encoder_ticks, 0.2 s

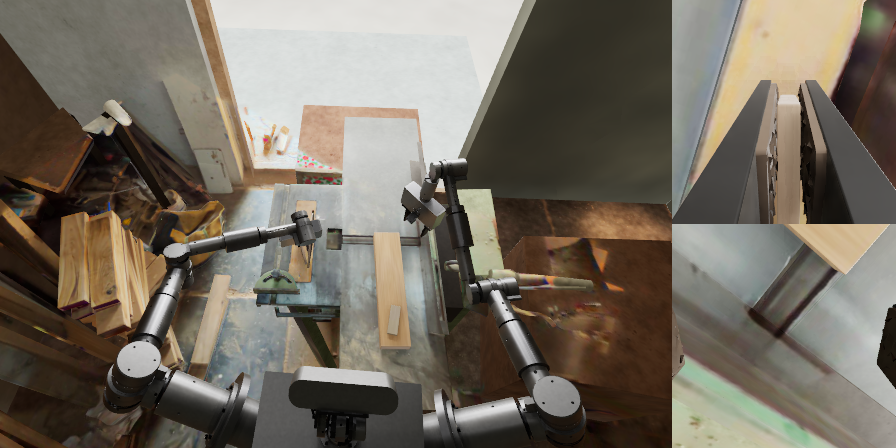R joints 163 -92 -75 -41 9 110 -119, 642 -232 141, 0 0 -100, 74 67 0, 78. L joints 21 81 -25 -67 -58 77 -89, 601 186 28, 23 9 -97, 37 -93 0, 7. Camera -92 12 1253, 54 3 -84, 7 -100 1
3904,1003,1200,1577,2154,3296,690,78,2292,2970,1768,1282,1389,2925,1039,7

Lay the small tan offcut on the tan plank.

3904,1000,1197,1578,2153,3295,688,78,2277,2953,1753,1256,1379,2956,1034,2
